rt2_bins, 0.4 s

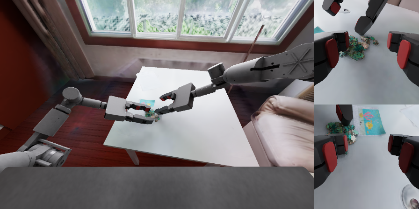R 691 -24 40, 33 64 -69, 94 -31 16, 106. L 598 51 45, 11 -89 -45, -98 -18 11, 106. Base. Camera 139 -1 665, 67 0 -75, 0 -100 0

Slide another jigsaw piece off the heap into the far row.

0 128 118 127 129 128 128 0 128 128 128 128 128 128 0 128 128 128
